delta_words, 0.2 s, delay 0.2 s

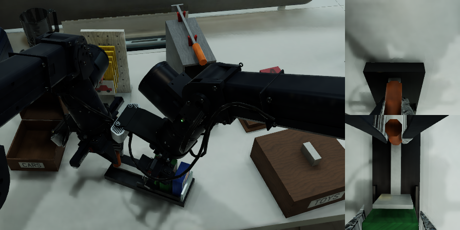R -33 538 376, -37 92 13, 37 2 93, 47. L -109 555 408, 30 95 -12, 37 0 93, 15. Camera 602, 0 73 68, 100 0 0

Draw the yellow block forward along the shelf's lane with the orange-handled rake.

R right 4 up 34 near 1 tipaway 0 open 13 L right 0 tipaway 0 close 8
